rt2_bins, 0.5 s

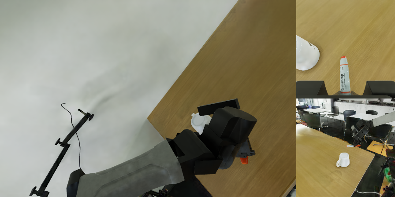R 504 -195 85, 61 26 -75, 33 -94 -6, 18. Camera 372 -399 547, 28 84 -46, 46 -54 -71

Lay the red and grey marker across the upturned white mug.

0 141 175 147 129 129 121 255
